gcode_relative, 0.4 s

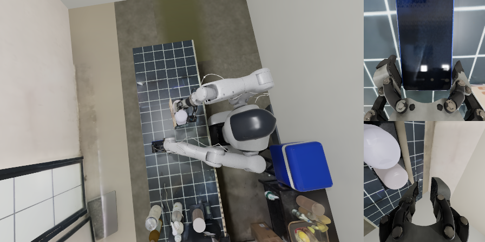R 460 -199 384, 68 5 -73, 73 6 68, 23. L 620 32 46, 31 -1 -95, -2 -100 0, 101. Camera 449 17 1332, -1 -13 -99, -99 15 -1

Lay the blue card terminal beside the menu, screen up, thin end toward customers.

T1 G91 G1 X0.0 Y0.0 Z0.0 A0.0 B0.0 C0.0 S24.0
T2 G91 G1 X0.9 Y-1.7 Z-8.1 A0.1 B-0.2 C0.7 S59.9
